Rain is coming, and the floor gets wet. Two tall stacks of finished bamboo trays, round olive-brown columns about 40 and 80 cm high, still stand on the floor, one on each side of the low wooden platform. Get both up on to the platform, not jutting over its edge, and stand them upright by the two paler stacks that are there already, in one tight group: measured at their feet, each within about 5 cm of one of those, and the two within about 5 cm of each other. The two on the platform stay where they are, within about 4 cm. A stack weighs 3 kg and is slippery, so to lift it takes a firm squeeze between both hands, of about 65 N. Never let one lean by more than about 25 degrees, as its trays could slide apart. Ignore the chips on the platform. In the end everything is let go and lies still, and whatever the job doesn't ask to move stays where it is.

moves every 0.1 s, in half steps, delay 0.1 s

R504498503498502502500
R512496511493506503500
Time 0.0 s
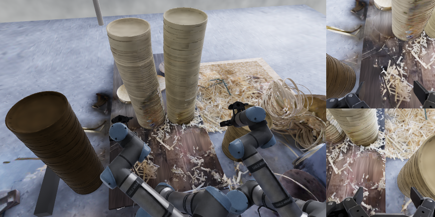C548 R603726429493588548598498518087 L448724400489588547598501521088

R526492522486512507500
R547486538479520512500
R570482555472528519500
R599480574466534526500
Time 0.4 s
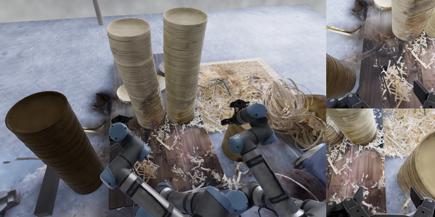C548 R606725431493590544599501513087 L448724400489588547598501521088

R629482588464542535500
R663484599464548544500
R699488604467554552500
R734494603472556557500
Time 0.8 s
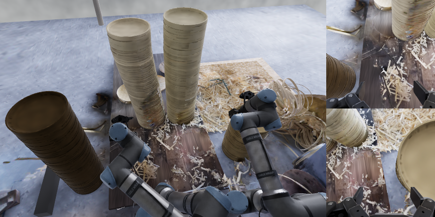C548 R620723441487594531599515496087 L448724400489588547598501521088

R690498578481544545500
R711502566486546546500
R724506552493546545500
R743510540496548548500
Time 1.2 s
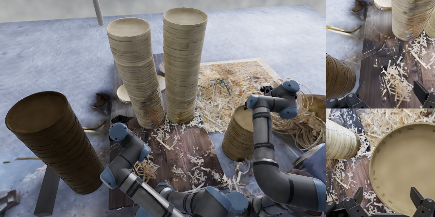C548 R645723451474593526591533473087 L448724400489588547598501521088

R744512526501546547500
R722514513504542540500
R673512503504532529500
R616508500504520519500
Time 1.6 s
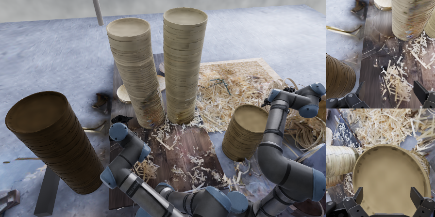C548 R673724455462587531576549457087 L448724400489588547598501521088

R568504498502512511500
R535502499501506506500
R516500499
R508500500
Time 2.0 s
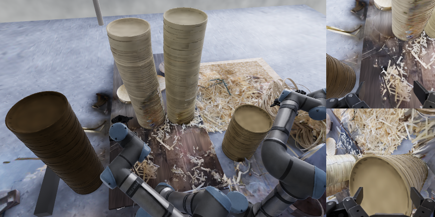C548 R683725455459584535570554453087 L448724400489588547598501521088

hold
hold
hold
hold
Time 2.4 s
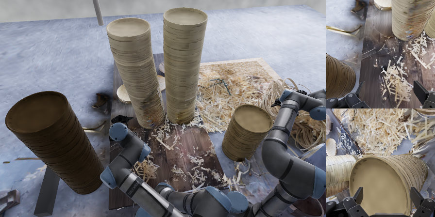C548 R684725455459584535569554452087 L448724400489588547598501521088

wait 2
L503498507500502500500
L513492525501508496500
L530484553504516493500
L553472591505526487500
L582464629506536483500
L616460663507546477500
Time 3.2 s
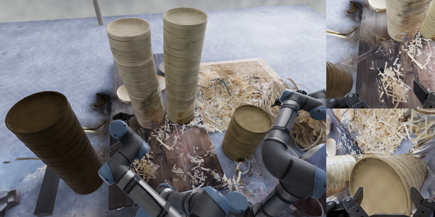C548 R684725455459584535569554452087 L451722406494587548599498515088

L656462694506554473500
L633472656503544476500
L671478672501548474500
L714486681498554471500
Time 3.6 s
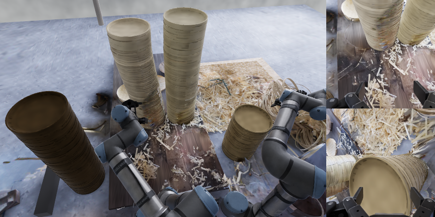C548 R684725455459584535569554452087 L466718426512586550599488495088

L680492645499544475500
L735500657495552473500
L681504611496538479500
L742514621493546476500
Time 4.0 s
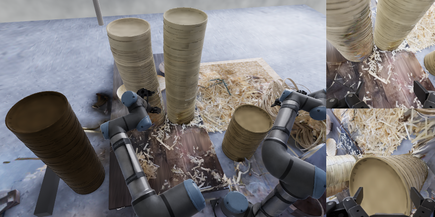C548 R684725455459584535569554452087 L489717445532584544594477476088

L690514588493536482500
L760526594490546478500
L707522567493536482500
L777538565488544479500
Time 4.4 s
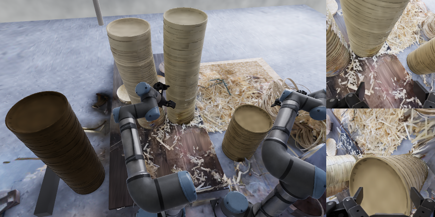C548 R684725455459584535569554452087 L515718458546582535586468461088

L717532545491534484500
L785548536486542481500
L722540521489532485500
L783556505485540483500
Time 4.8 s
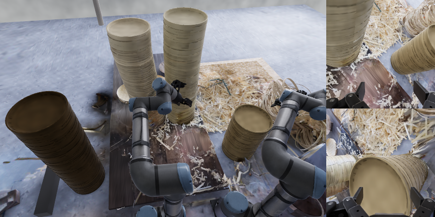C548 R684725455459584535569554452087 L541722464556579525578461450088

L717544498488530487500
L770560478485538485500
L707546477488528489500
L748560457486534489500
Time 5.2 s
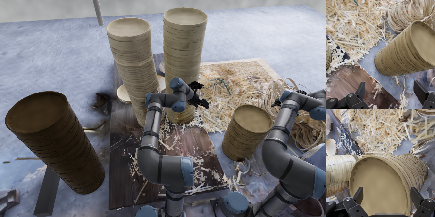C548 R684725455459584535569554452087 L574729464564576510565453441088

L764570436484536489500
L714558444487530491500
L714560434486530491500
L685554434487526493500
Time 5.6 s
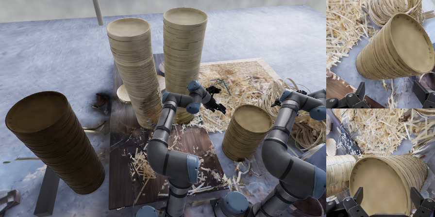C548 R684725455459584535569554452087 L603736458568573496555446436088

L651544441489520494500
L605532456493514496500
L565520473496508497500
L535512487
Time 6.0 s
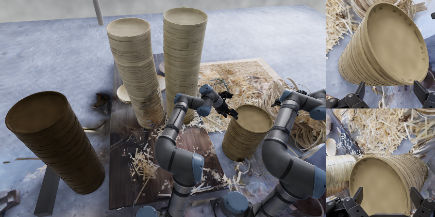C548 R684725455459584535569554452087 L622741451569571487547442434088

L518506493
L509504498
L504502499
hold
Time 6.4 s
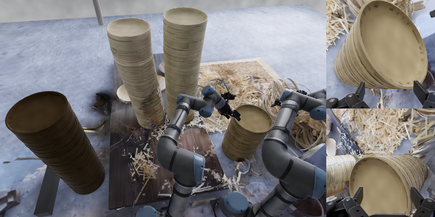C548 R684725455459584535569554452087 L625742450569571486546442433088

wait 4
R498512502500498502500 L504502503498498502500
R496524501497496504500 L507504506496496501500
R496536501497494505500 L511504508493494503500
R494546501494492507500 L513504509493492503500
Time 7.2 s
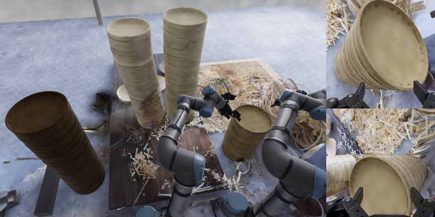C548 R684725455458584535569554453087 L625743450569571486547441434088

R494550501494490507500 L512504511493492503500
R494550501494490507500 L513504509493492503500
R494548501494490507500 L514504511493492503500
R494542501495492505500 L511504508496494501500
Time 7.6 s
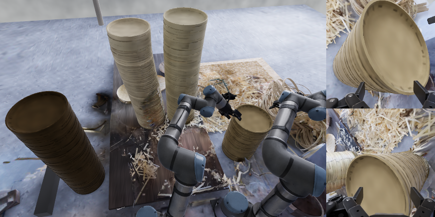C548 R683731455455583532570555454087 L627743451569571486549440438088

R494538501495494505500 L511504508496494501500
R496536501495494505500 L511502508496494501500
R496534501497494505500 L509502508496494501500
R496534501497494505500 L509502506498494502500
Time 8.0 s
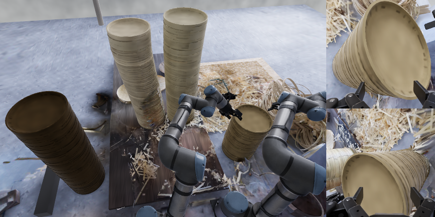C548 R683735455452583529570556455087 L628744452569571486551438440088

R496532501497494505500 L509502506
R496528499497496505500 L509502506498496502500
R496526499497496504500 L507500506
R496524499 L507500506498496502500
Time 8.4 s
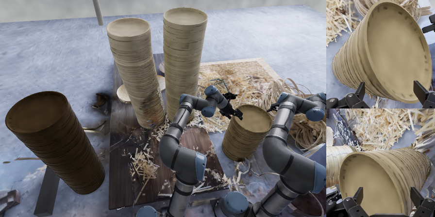C548 R682739456450582527570557456087 L629745453569571486553438442088

R496522499497496504500 L505500505
R498520500 L505500503
R498518502 L504500503498498502500
R498516502 L504500503
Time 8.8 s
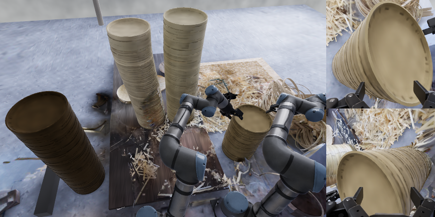C548 R682741456448582525570557457087 L630745453569572486554438444088

R498516502497498504500 L504500503
R498514500 L504500503498498500500
R498514500 L504500503
R498512500
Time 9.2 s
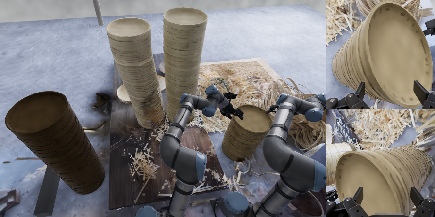C548 R682742456447582524569558457087 L630745454568572486555437444088

R498510500498498502500 L504500503500498500500
R498512500
R498512500
R498512502 L502500502500498502500
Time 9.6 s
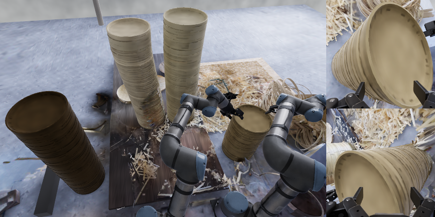C548 R682743456447581523569558457087 L631745454569572487555437445088

R498512502500498502500
R498512502 L502500502
R498512502 L502502500498498500500
R498510500500498502500 L502502500
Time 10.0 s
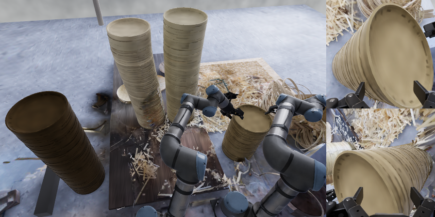C548 R681744456446581523569558457087 L631745454568572487556437446088

R498508500
R498506500
R498506500
R500504500
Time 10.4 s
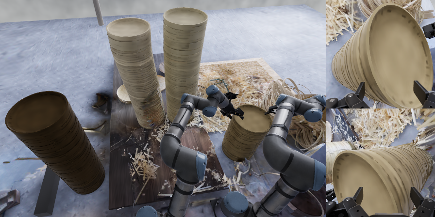C548 R681745456446581523569558457087 L631745454569572487556437446088

R500504500
hold
R498502502 L502500500
R494500501 L504500499
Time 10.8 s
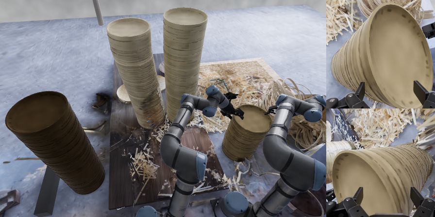C548 R681746456445581522569558457087 L632745454569571487556437446088

R494500501 L504500499
R493498503 L506498499
R491498502 L509498498
R491496502 L509498498
R491494502 L509498498
